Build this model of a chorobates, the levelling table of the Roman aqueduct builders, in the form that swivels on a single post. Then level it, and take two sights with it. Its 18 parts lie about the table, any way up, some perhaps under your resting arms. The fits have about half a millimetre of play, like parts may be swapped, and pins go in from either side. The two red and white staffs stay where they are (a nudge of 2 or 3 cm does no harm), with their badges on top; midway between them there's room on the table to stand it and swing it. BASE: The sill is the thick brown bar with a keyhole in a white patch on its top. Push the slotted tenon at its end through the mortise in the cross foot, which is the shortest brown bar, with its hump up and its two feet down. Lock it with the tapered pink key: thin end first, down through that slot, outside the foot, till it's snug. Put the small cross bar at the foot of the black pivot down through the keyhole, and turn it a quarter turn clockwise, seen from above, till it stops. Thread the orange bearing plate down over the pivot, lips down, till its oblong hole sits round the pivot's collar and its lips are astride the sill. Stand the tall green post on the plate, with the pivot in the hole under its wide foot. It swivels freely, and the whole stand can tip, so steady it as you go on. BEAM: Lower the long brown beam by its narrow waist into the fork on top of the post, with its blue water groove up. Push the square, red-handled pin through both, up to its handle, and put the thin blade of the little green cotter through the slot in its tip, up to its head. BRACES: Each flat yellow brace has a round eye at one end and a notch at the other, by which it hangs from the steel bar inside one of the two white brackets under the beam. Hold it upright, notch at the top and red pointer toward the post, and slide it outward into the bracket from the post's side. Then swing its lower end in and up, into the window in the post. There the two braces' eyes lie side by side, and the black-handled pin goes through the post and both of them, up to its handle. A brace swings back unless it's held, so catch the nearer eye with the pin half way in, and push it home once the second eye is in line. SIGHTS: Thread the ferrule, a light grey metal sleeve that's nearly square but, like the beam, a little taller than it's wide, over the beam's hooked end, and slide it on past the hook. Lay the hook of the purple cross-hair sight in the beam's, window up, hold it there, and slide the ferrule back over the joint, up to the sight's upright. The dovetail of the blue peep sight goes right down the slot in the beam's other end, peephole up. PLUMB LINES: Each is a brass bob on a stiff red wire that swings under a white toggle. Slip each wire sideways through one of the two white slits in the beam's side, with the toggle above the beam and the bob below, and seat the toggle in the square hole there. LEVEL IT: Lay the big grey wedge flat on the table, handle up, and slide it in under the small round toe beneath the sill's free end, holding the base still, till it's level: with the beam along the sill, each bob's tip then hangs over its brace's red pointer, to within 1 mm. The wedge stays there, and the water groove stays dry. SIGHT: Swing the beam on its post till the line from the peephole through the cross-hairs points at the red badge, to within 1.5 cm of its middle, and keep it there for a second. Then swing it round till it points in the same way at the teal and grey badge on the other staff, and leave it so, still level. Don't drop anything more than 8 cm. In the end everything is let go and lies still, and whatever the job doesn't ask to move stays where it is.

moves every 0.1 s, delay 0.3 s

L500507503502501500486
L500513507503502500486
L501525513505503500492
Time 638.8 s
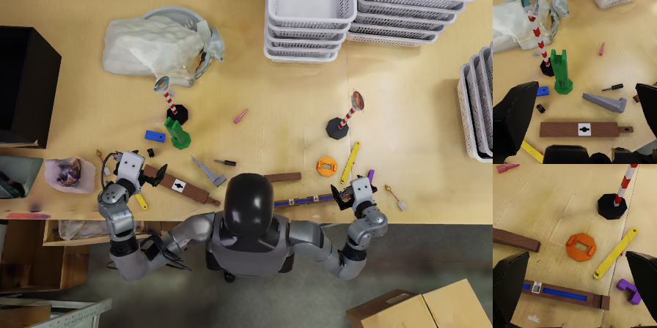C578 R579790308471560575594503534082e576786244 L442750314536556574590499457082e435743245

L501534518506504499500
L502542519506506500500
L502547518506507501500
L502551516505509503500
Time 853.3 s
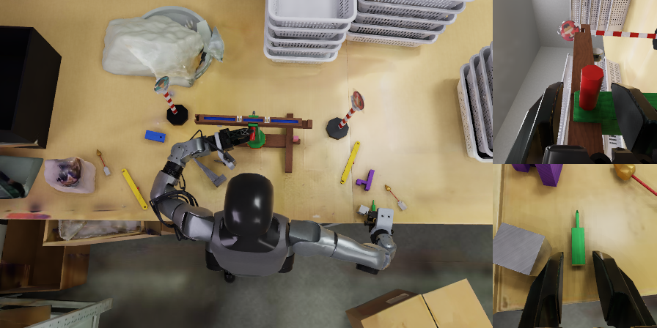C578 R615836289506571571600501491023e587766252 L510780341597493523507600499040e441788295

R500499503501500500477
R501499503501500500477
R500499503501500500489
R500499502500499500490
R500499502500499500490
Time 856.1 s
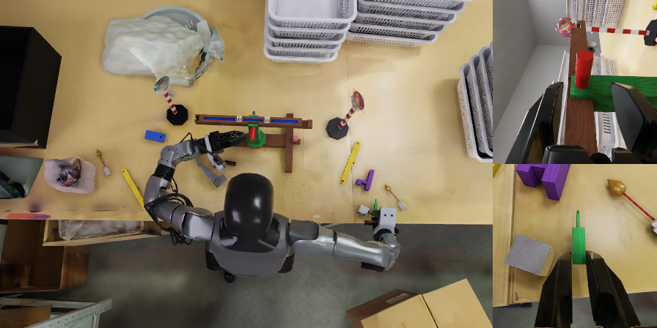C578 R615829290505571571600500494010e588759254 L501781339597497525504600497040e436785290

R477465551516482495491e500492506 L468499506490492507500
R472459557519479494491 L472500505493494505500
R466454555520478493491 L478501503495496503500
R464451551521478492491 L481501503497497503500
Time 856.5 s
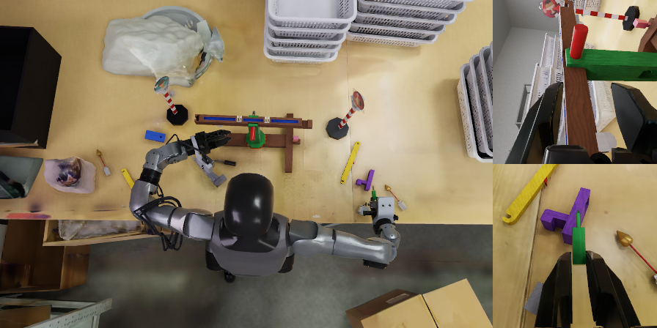C578 R611821301498561579600496506010e589756256 L490781340593513534493598484040e430776285

R460450544520478492491 L485502502498497502500e499498496
R458447540521478493491 L486501502498497502500
R455444535521478492491 L491500502
R453443532521478492491 L495498502
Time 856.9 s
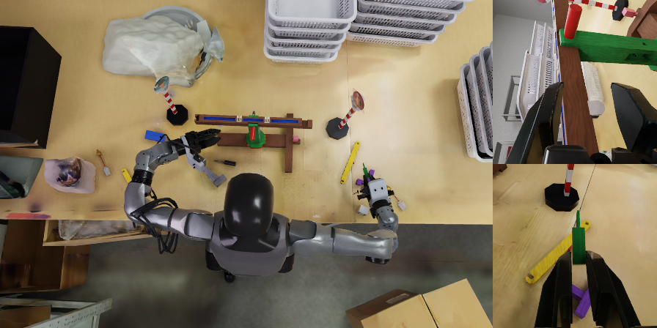C578 R600807318481545587595484528010e589752260 L484782340591519536489597478040e428771283

R454445525520479492491 L497499502
R455449519519480493491 L497499501
R459453512518482494491 L497499501
R462458508516484494491 L497499501
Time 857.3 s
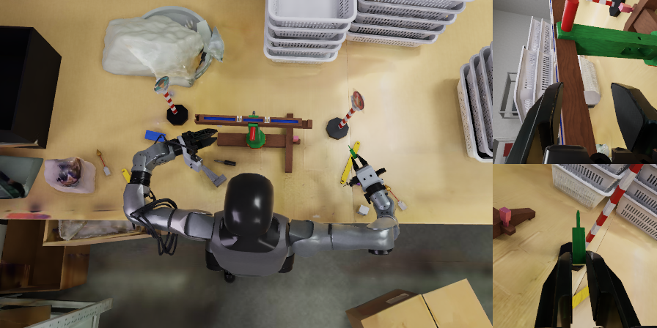C578 R586790329463529588582466546010e587745266 L481782340590520538488596476040e428771282

R464460504516484494491 L497499502
R465464501514485494491e494487499 L497499502
R466464498514485493491e494487494 L498499502
R468470495512487492491 L498500501
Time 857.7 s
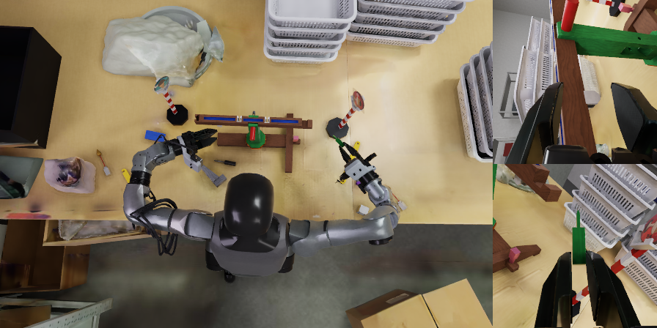C578 R573775333447517583568450554010e584738271 L481782340590520538488596476040e428771282

R469476492510487491491 L498500501
R465471491513485491491 L497500502
R464469489514485491491 L497500502
R465470487514485490491 L497500501
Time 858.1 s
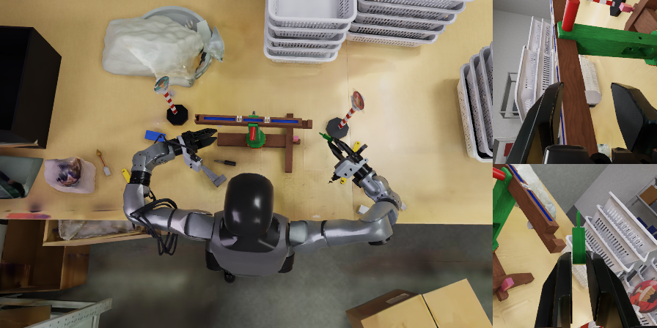C578 R561762333434510575553435555010e581733270 L481782340590520538488596476040e428771283

R467476485513487489491 L498500501
R468480483512487487491 L498500501
R468482480513487486491 L497500502
R468482479514487485491 L497500502
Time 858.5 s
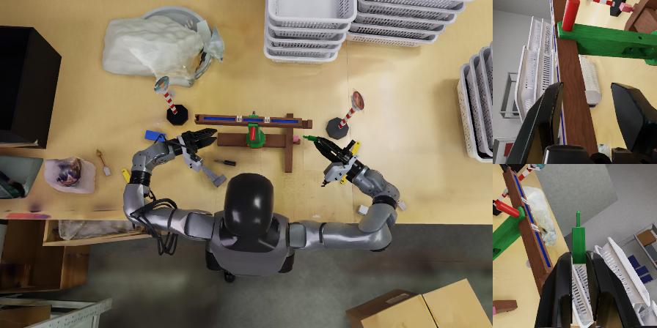C578 R549750329422504563535420549010e579730266 L481782340590520538488596476040e428771283

R467484477515486482491 L497500502
R467485475516486481491 L498500501
R468487474518487479491 L498500501
R469488474521487477491
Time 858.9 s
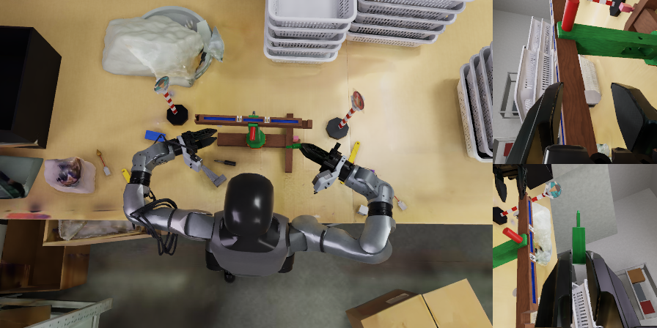C578 R537742321413507549513408537010e580732258 L481782340590520538488596476040e428771282

R473492478522489476491 L498500501
R476495482522490476491
R480496490521492478491
R482497497519493480491e511509519
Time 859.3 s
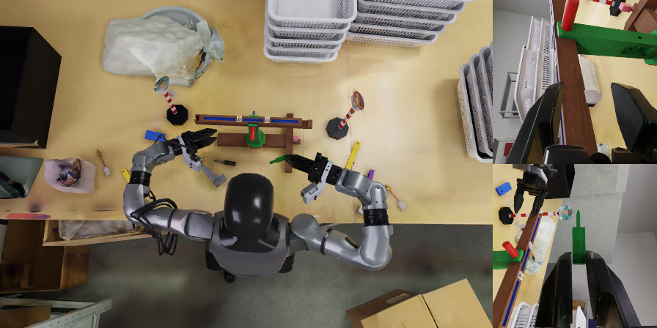C578 R526738312410520538484402515010e581734255 L481782340590520538488596476040e428771282

R485499508516496482491e513512531
R486501516514499483491
R485506529512502481491
R482507536511503480491
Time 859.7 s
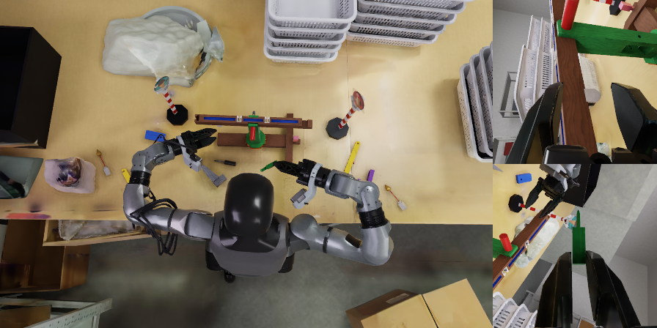C578 R520738309413536534459409491010e582736260 L481782340590520538488596476040e428771282

R477509546510505477491
R477514555508509473491
R478521556506511471491
R484524555505514470491
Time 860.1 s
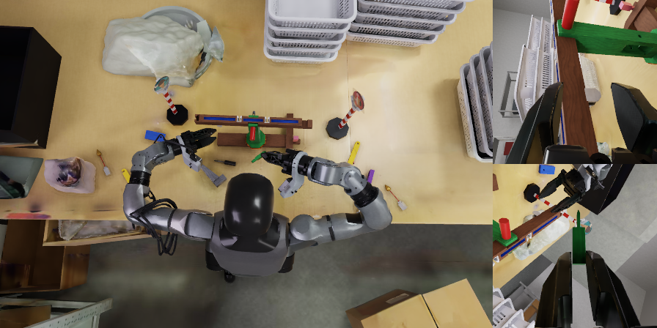C578 R512743318422551536440423479010e583741281 L481782341590520538488596476040e428771282

R491523550507515470491
R494520545509514470491
R501515541512515471491e461479510
R504509537514515471491e462478504
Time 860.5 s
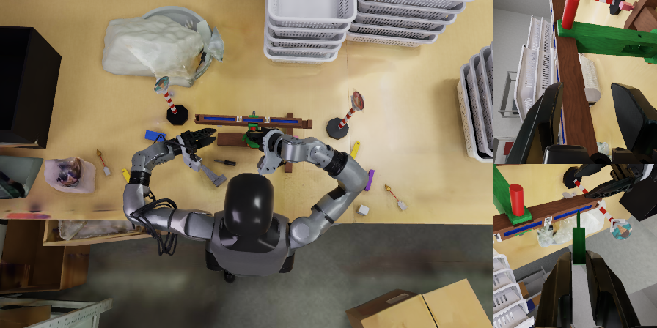C578 R504753335448573545415450482010e569739301 L481782341590520538488596476040e428770282

R508504532514514475491
R507501527513511479491
R507493521513509485491
R504489516513506489491e483485494
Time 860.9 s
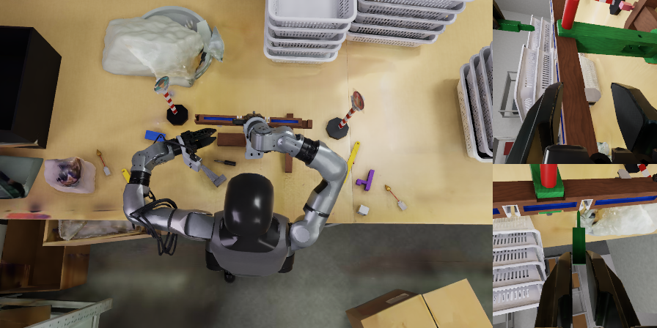C578 R504761348485580558401486493010e555733306 L481782341590521538488596476040e428770282

R500493509510503494491e490485492
R497500504506501498491
R496506500
R493502499503498502491
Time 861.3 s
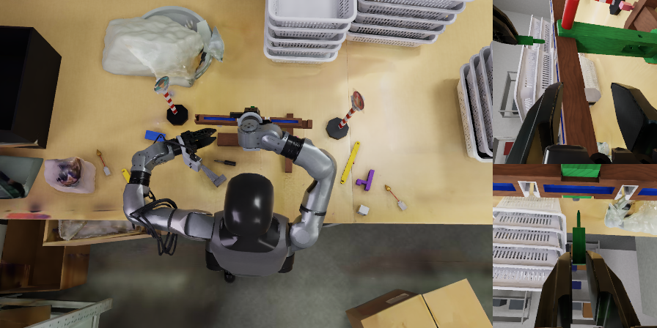C578 R507763356507573568400507503010e548732307 L481782341590521538488596476040e428770282

R493497499503498502491
R493493500504498501490e496490494
R493490500504499501491e495489493
R494491500503499501491
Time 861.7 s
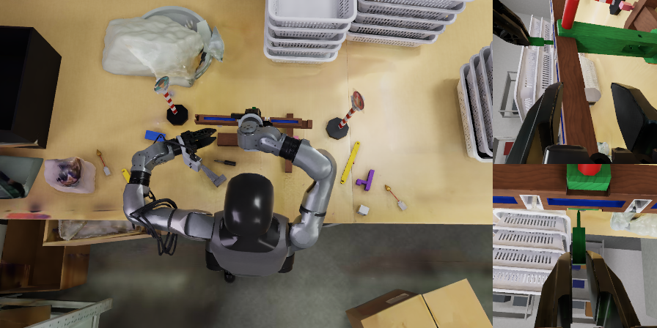C578 R508768356509573567400508505010e548731307 L481782341590521538488596476040e428770282

R493491499503499502490
R492489499503498502491
R492489499504498502491
R492488500504498502491
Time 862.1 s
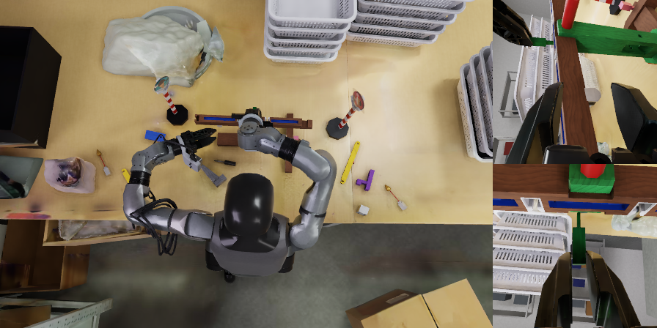C578 R509768356510573568401509505010e547729306 L481782341590521538488596476040e428770282

R493488500504498501490
R493489500503498501490
R493489500503498501491
R492488500503498502490
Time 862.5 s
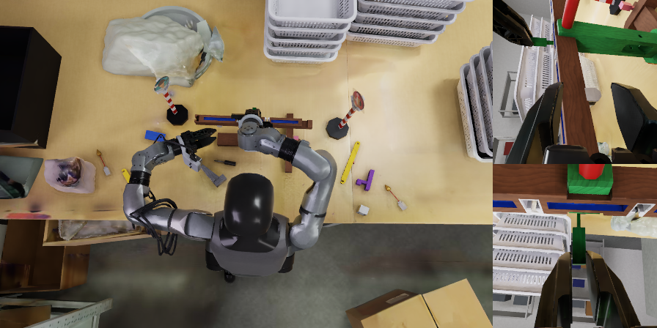C578 R509769356510573568400508505010e547729306 L481782341590521538488596476040e428770282

R492488499504498502490
R492488499504498502490
R492488499504498501490
R492488500503498501490
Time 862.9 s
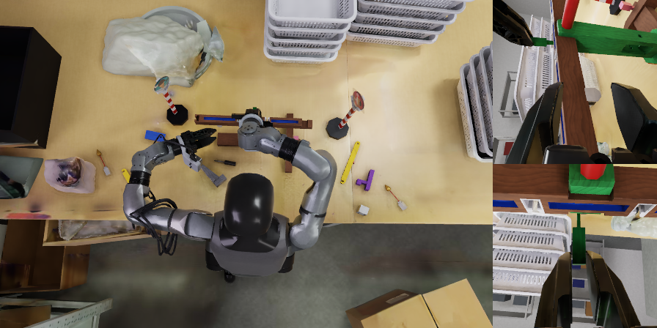C578 R509769356510573568401509505010e548729306 L481782341590521538488596476040e428770282

R492488500503499502490
R492488500504498502490
R491489499504498502490
R491489499504498501490
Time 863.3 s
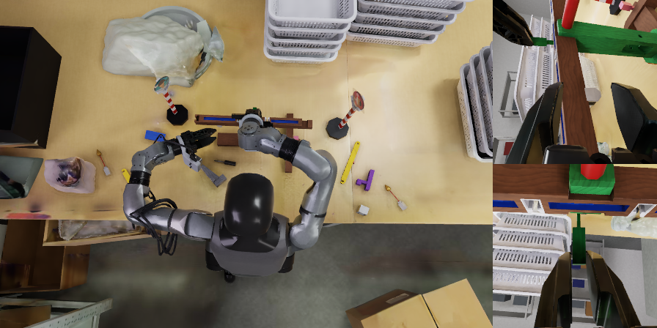C578 R509769356510573568401509505011e548729306 L481782341590521538488596476040e428770282

R492489499503498501490
R492489499503498501490
R492489499503498501490
R492488500504498502490
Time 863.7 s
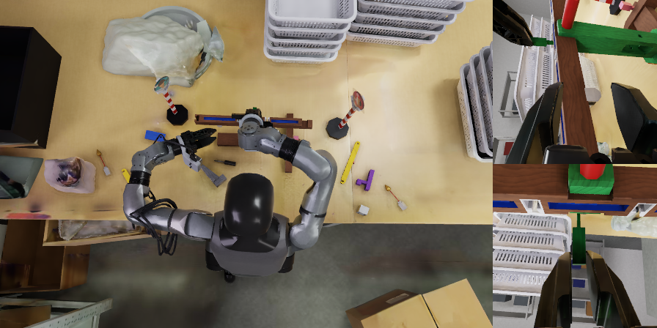C578 R509769356510573568400508505011e548729306 L481782341590521538488596476040e428770282

R492488500504498502490
R491488499504498502490
R492488499504498501490
R492489499503498501490
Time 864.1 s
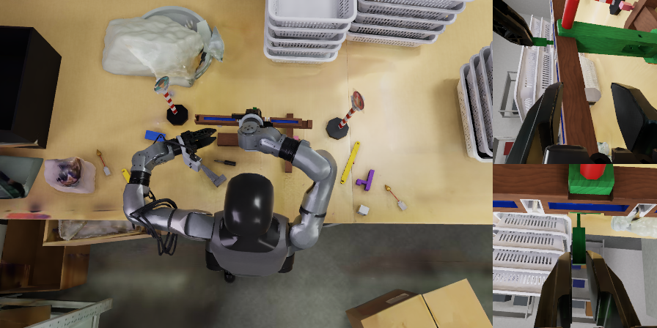C578 R509769356510573568400508505011e548729306 L481782341590521538488596476040e428770282

R492488500503498501490
R492488500503498502490
R491488499504498502490
R491489499504498501490
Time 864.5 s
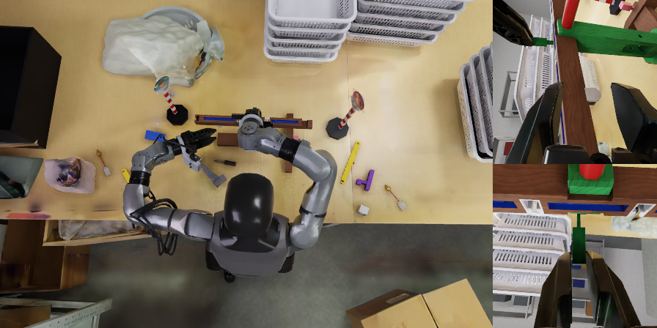C578 R509769356510573568400508505011e548729306 L481782341590521538488596476040e428770282

R491488499504498501490
R492488500504498502490
R492488499504498502490
R492489499504498502490
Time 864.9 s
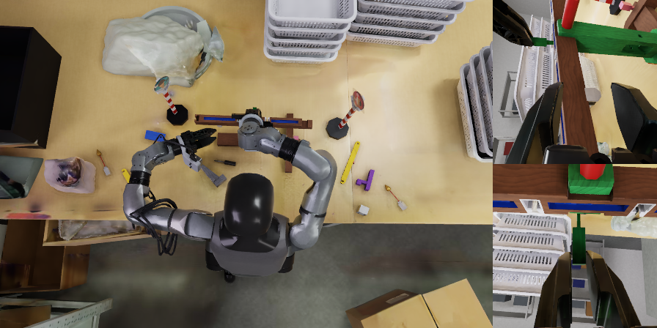C578 R509769356510573568400508505011e548729306 L481782341590521538488596476040e428770282

R492489499503498501490
R492488500503498501490
R492488500503498501490
R492488500504498501490
